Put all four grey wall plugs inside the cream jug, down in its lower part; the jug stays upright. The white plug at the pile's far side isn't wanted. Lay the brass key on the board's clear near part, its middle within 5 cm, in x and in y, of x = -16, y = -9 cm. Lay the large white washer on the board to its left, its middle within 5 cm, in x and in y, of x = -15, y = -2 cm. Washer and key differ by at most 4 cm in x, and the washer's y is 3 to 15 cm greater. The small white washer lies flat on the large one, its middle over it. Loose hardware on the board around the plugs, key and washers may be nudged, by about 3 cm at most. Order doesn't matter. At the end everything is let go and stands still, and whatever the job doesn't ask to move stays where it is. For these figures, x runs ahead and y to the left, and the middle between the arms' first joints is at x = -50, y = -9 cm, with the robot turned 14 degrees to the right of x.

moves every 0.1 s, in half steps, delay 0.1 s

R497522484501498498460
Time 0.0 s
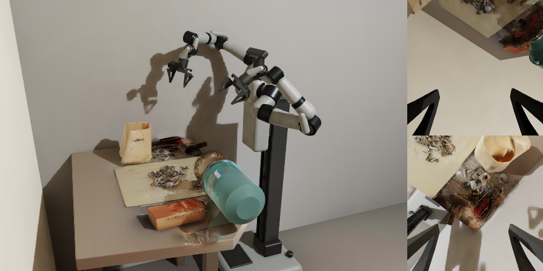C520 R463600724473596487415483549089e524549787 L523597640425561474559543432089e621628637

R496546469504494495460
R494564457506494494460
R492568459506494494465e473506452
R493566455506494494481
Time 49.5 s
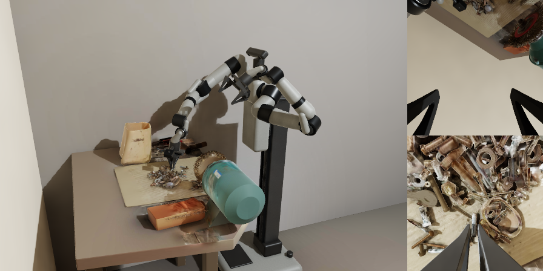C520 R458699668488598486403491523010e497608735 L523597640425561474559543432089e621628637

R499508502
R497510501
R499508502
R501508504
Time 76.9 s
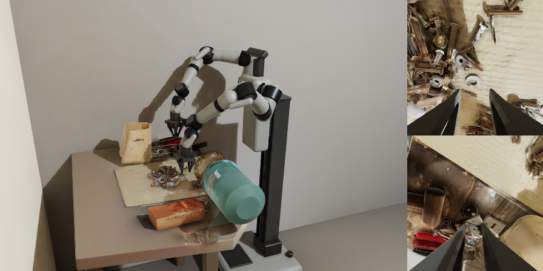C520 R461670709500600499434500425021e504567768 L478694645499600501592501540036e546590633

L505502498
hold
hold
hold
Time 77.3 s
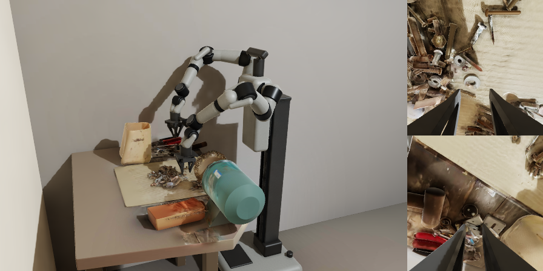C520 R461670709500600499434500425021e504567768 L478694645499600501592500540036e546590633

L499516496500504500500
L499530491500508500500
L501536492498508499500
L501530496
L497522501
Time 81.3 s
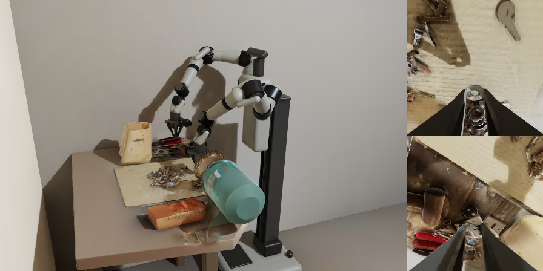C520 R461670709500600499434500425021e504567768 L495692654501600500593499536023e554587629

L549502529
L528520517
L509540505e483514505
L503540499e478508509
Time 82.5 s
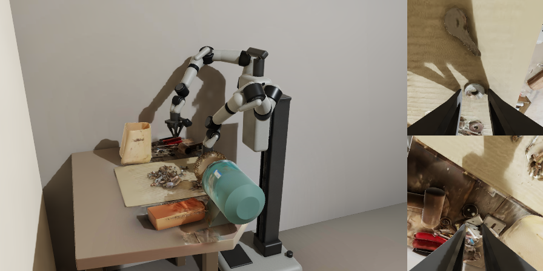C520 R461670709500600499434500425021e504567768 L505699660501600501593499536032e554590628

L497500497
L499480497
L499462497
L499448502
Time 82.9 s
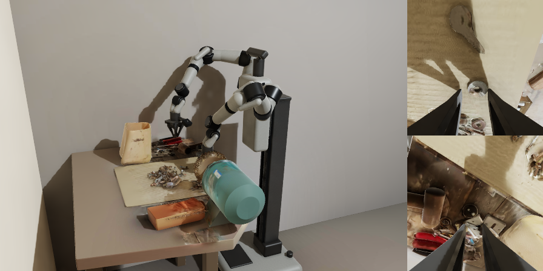C520 R461670709500600499434500425021e504567768 L504698659499600500593501536032e555588628

L503446503
L505466504
L502484505
L506498506
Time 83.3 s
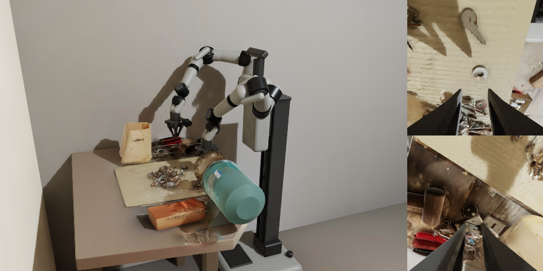C520 R461670709500600499434500425021e504567768 L503690659498600500593502536032e557583628

L506500506
L506498506
L506498506
L505500504
hold
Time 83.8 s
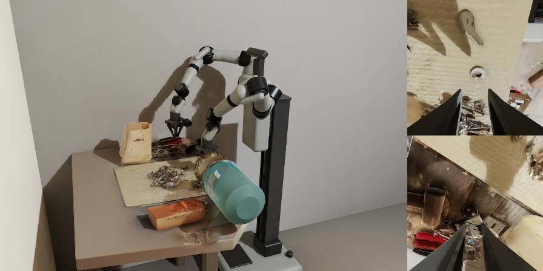C520 R461670709500600499434500425021e504567768 L504690659499600500593501536032e557583628

hold
hold
L481492495500502500500
L463484491500504500500
L436486483499508502468
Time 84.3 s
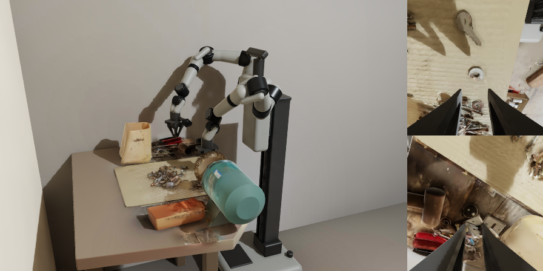C520 R461670709500600499434500425021e504567768 L503689659501600501593499536032e557582628

L423494478499510502468
L433502480499508502482
L440506483498508499500
L438508484499510497500
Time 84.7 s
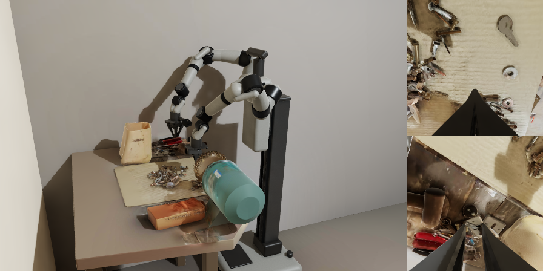C520 R461670709500600499434500425021e504567768 L490687656499600501595501531000e552581631

L435504479498508499500e472524511
L445506482500508500500e478528507
L457512491500508500500
L460510488498506499500
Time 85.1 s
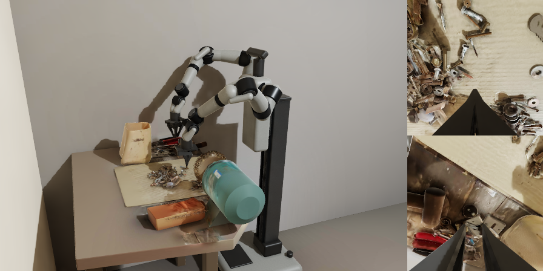C520 R461670709500600499434500425021e504567768 L477688653500600502597500525000e546585634

L469510491
L474508489498504499500
L486508491e496518499
L495512492e499520496
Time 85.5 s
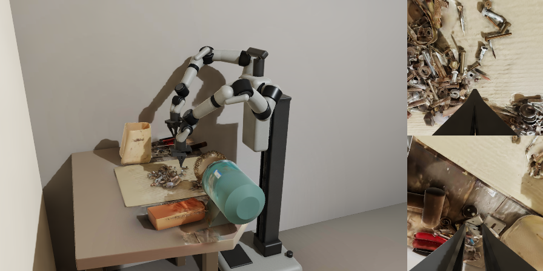C520 R461670709500600499434500425021e504567768 L471689651500600501598500522000e542588636

L496516499
L492514493
L489514494
L491516495
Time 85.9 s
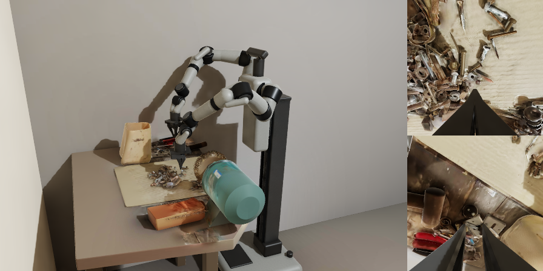C520 R461670709500600499434500425021e504567768 L471691651501600501597499522000e542591636

L494514498
L495508496
L496502494
L496500494
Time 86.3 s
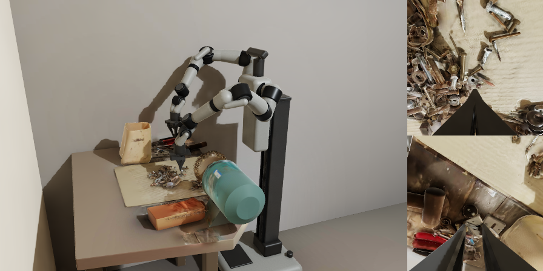C520 R461670709500600499434500425021e504567768 L471693651501600501598499522000e541592636

L495500496
L495500496
L495500496
L497500497
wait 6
L499516497
L499532496
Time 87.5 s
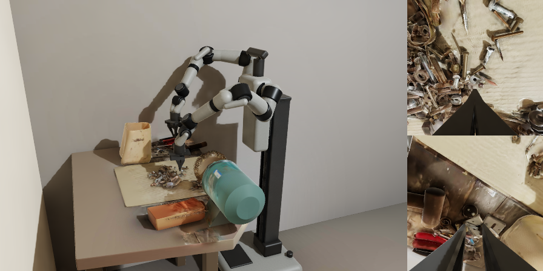C520 R461670709500600499434500425021e504567768 L470693651500600501598500522000e541592636

L505538498
L508534503
L501524503
L500520500
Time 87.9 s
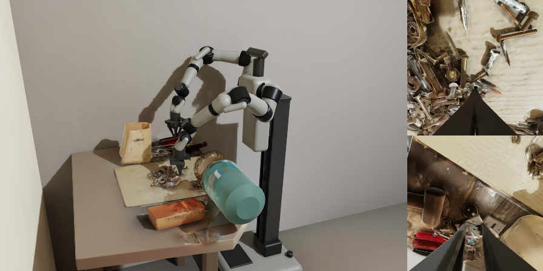C520 R461670709500600499434500425021e504567768 L470699650500600501598500522000e540596637

L504514501
L504510501
L506508496502498501500
L507508492500494500500
L508510490500488500500
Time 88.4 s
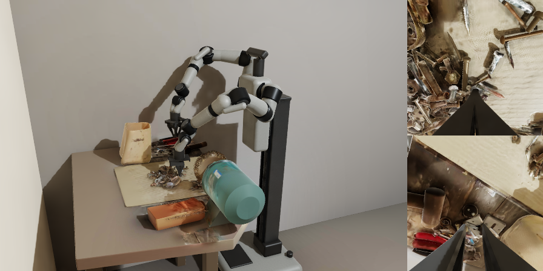C520 R461670709500600499434500425021e504567768 L469700650500600501598500522000e539597637

L509510493501484498500
L510510491501482498500
L512510491501480498500
L512510490501480498500
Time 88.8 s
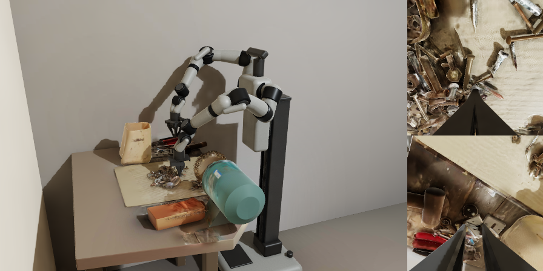C520 R461670709500600499434500425021e504567768 L469700649499600501595501530000e539597637

L512510491501480498500
L516510486501484498500
L518510485501490498500e503496497
L526510488501494496500e503490497
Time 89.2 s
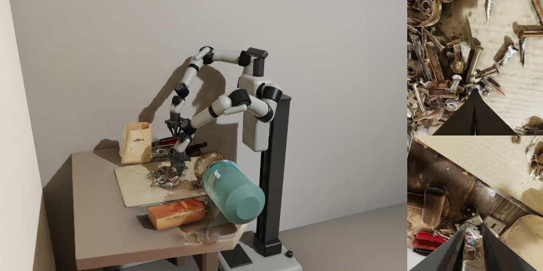C520 R461670709500600499434500425021e504567768 L469700647498600500592502539000e540598636

L528510489
L531510496
L533510497
L532510499
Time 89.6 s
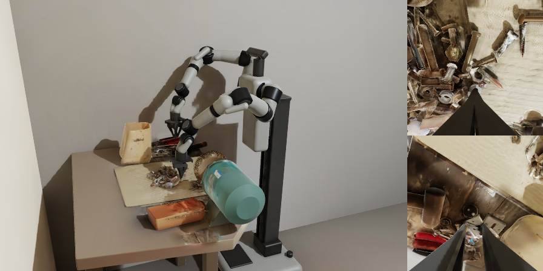C520 R461670709500600499434500425021e504567768 L472700644498600500591502542000e541596635

L533510502
L535510504
L535510502
L527510501
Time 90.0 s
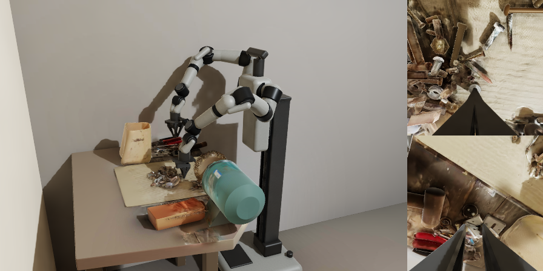C520 R461670709500600499434500425021e504567768 L476700644497600501591502542000e544595634

L520510503
L516494504
L514478503
L504470506501498496529e501472504
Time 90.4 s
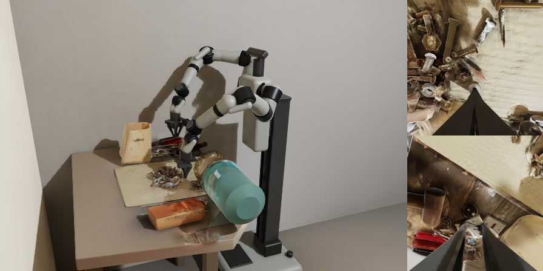C520 R461670709500600499434500425021e504567768 L478699644498600500591501542000e545594633

L494464506501498498529e497472508
L497478508501500498522
L505494510
L509502510
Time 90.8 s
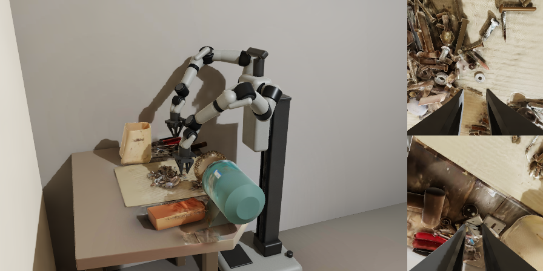C520 R461670709500600499434500425021e504567768 L476694643497600500590502543028e545590633

L509502510
L509502510
L509502510
L506502506
L503500503
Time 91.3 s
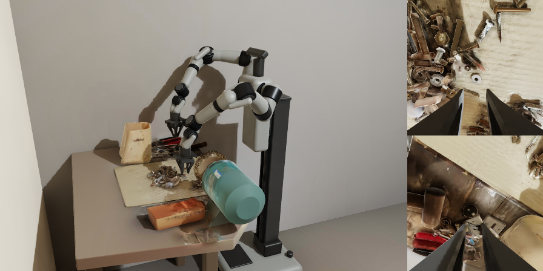C520 R461670709500600499434500425021e504567768 L477694644499600500590501543028e545590633

hold
hold
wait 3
L499510502500506500500
L498520506500512500500
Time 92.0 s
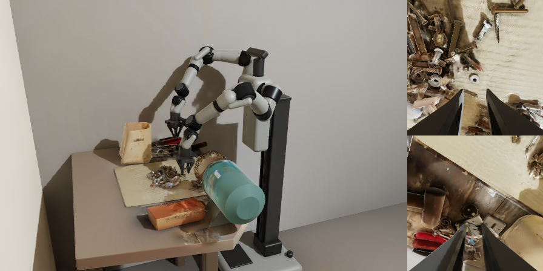C520 R461670709500600499434500425021e504567768 L477694645499600501591500542028e545590633

L499528504500512500500
L500530500500506500500
L499526491
L497524490
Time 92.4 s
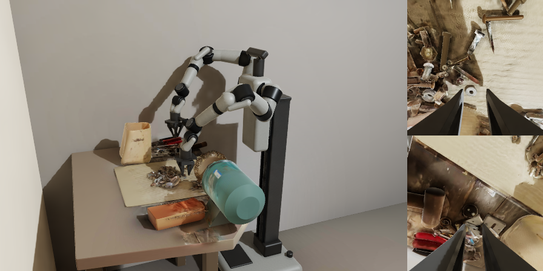C520 R461670709500600499434500425021e504567768 L478699647500600502593499537028e544593634

L495514490
L495506490
L497506490497500501478
L497506490497500501478
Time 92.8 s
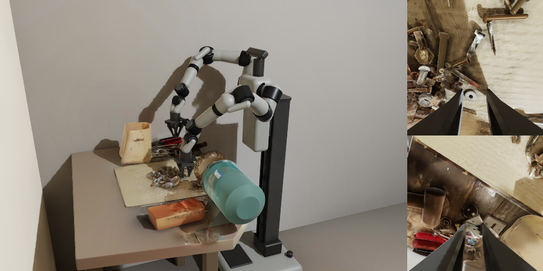C520 R461670709500600499434500425021e504567768 L478700647501600502593498537023e543594634

L497506486495502502488
L500500500500500500494
L500500500500500500494
L500500500500500500494
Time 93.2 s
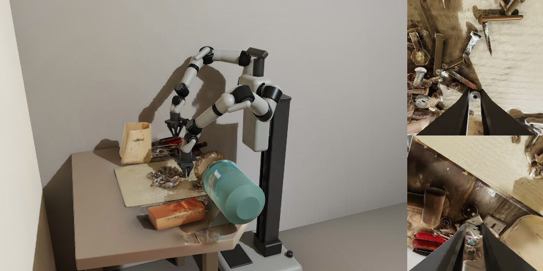C520 R461670709500600499434500425021e504567768 L478700648501600503593498537013e543593634

hold
L499486497
L499472496
L499456496497502503490
L500446494494500504490
L499466496
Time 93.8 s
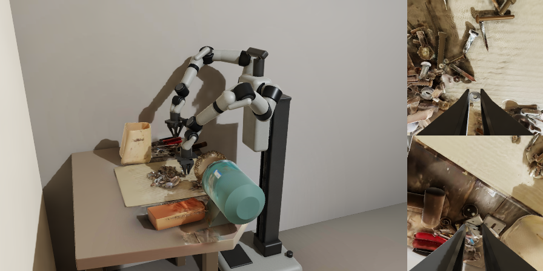C520 R461670709500600499434500425021e504567768 L479696647501600501593499536013e544591634

L496484501
L497496501
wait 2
L521496512
L544494525
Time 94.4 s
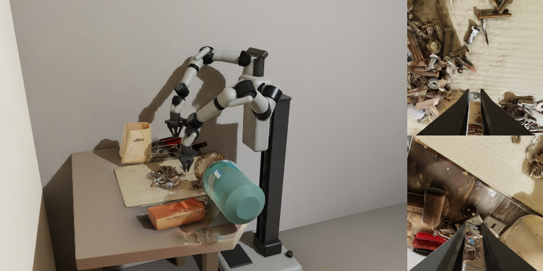C520 R461670709500600499434500425021e504567768 L479692647500600500593500536013e546588633

L558494534
L556490533
L552490532
L549494529
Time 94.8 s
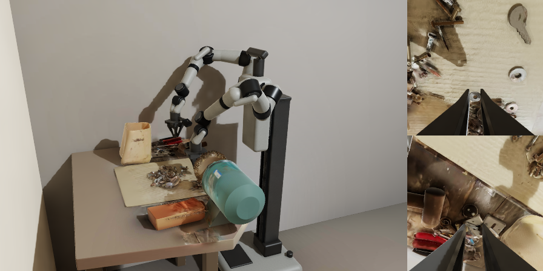C520 R461670709500600499434500425021e504567768 L491692654501600500593499536013e551586630

L541496523
L534496519
L526496516
L519496511
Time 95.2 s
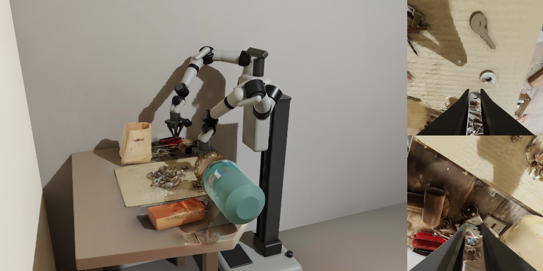C520 R461670709500600499434500425021e504567768 L500692659501600500593499536013e555586628

L510498508
L505504504
L501510503e492494505
L505514504e490494505
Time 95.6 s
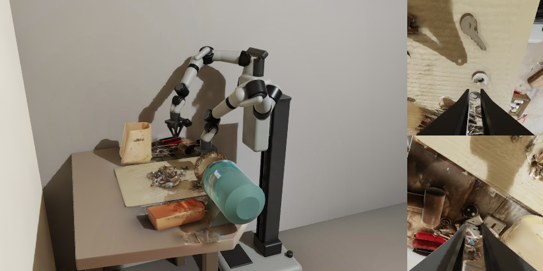C520 R461670709500600499434500425021e504567768 L502692660500600500593500536013e556586628

L508516503
L506514502
L508516503
L506512502
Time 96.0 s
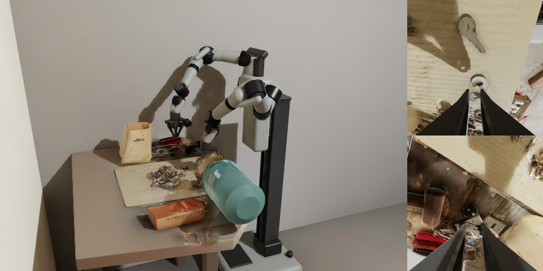C520 R461670709500600499434500425021e504567768 L503694661499600500593501537013e555586628

L504508501
L503504499
hold
hold
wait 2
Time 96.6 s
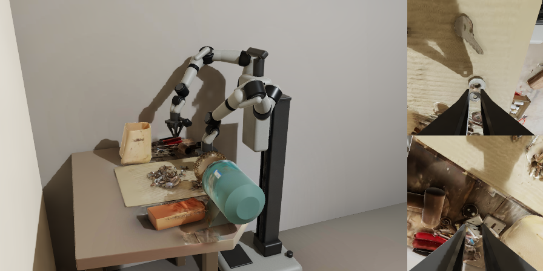C520 R461670709500600499434500425021e504567768 L504695661500600500593500537013e555587628

hold
hold
L501510503
L502520505
L502524505
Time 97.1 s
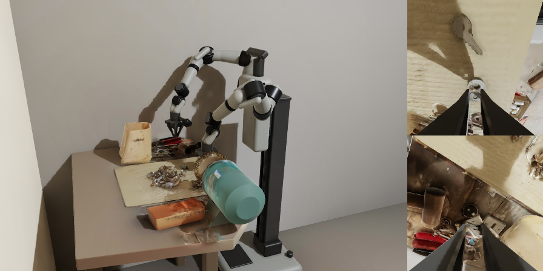C520 R461670709500600499434500425021e504567768 L504695661499600500593501536013e555587628

L497520501
L492508497
L494502498e494494504
L494500498502500501514e494492504
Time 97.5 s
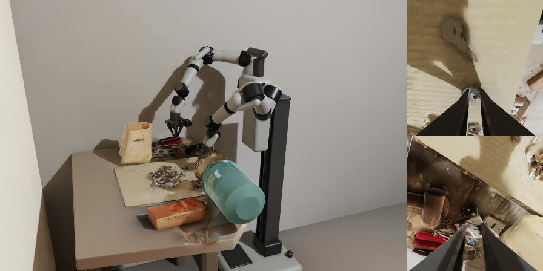C520 R461670709500600499434500425021e504567768 L505699662500600500593500536013e553589628

L497500497500500500510
L497500497500498500508
hold
hold
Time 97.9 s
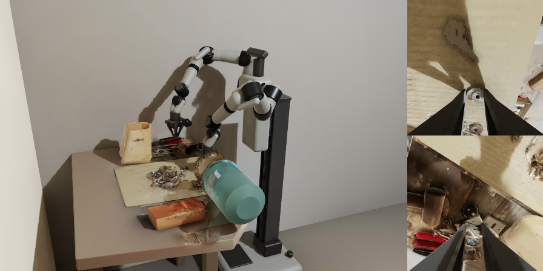C520 R461670709500600499434500425021e504567768 L504699662500600501593500536023e553589629

hold
L500484500
L500466500
L500436500
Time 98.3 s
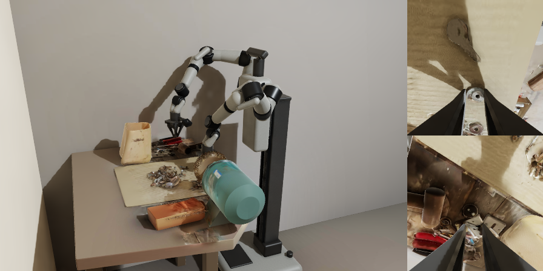C520 R461670709500600499434500425021e504567768 L504699662500600501593500536023e553588629

L500416500
L496422501
L496440501
L501470503
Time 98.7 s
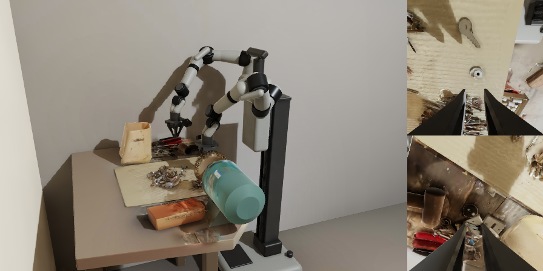C520 R461670709500600499434500425021e504567768 L504685661499600501593500537023e558579629

L505488504
L505496504
L505498504
L503496503
L503496503
L501498503
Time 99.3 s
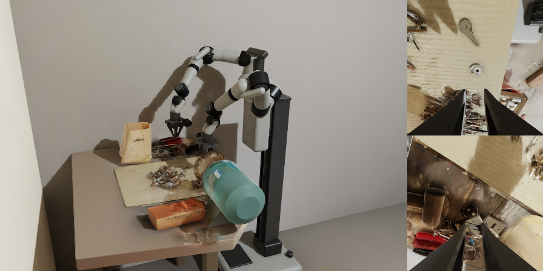C520 R461670709500600499434500425021e504567768 L504682661500600501593500536023e559577629

hold
hold
hold
hold
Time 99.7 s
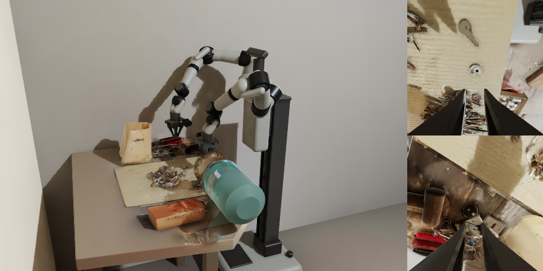C520 R461670709500600499434500425021e504567768 L504682662500600501593500536023e559577629

hold
hold
hold
hold
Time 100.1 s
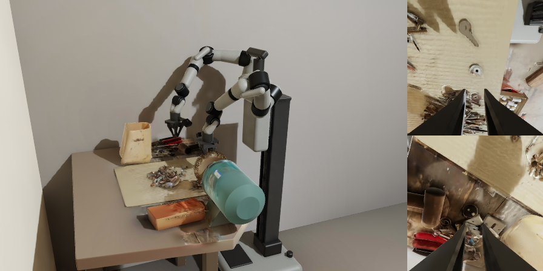C520 R461670709500600499434500425021e504567768 L504682662500600501593500536023e559577629

hold
hold
hold
hold
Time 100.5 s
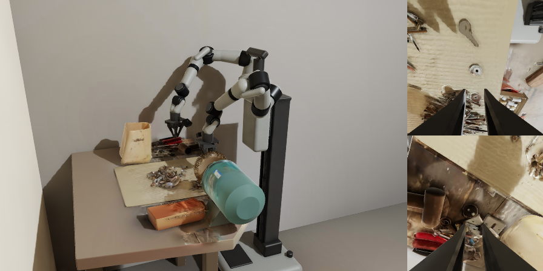C520 R461670709500600499434500425021e504567768 L504682662500600501593500536023e559577629

done
